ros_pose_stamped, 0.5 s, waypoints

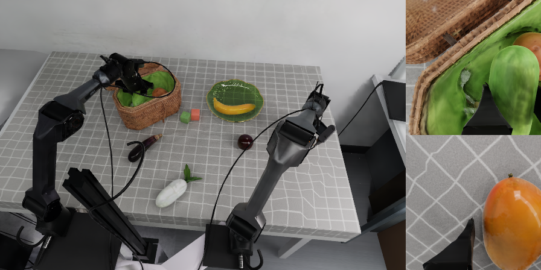R 384 -520 37, 6 -3 -100, -75 66 -6, 90. L 496 124 113, 35 -1 -94, -1 -100 1, 44. Camera -231 -202 897, 57 5 -82, 9 -100 0
right_pose: {position: {x: 0.3840, y: -0.5197, z: 0.0371}, orientation: {x: -0.411, y: 0.911, z: -0.025, w: 0.020}}
right_gripper: {position: 0.0899}
left_pose: {position: {x: 0.4960, y: 0.1237, z: 0.1126}, orientation: {x: 0.984, y: -0.002, z: 0.176, w: 0.004}}
left_gripper: {position: 0.0445}

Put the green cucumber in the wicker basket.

right_pose: {position: {x: 0.3851, y: -0.5197, z: 0.0340}, orientation: {x: -0.414, y: 0.910, z: -0.027, w: 0.024}}
right_gripper: {position: 0.0900}
left_pose: {position: {x: 0.5046, y: 0.1228, z: 0.0439}, orientation: {x: 0.989, y: 0.003, z: 0.145, w: -0.004}}
left_gripper: {position: 0.0000}
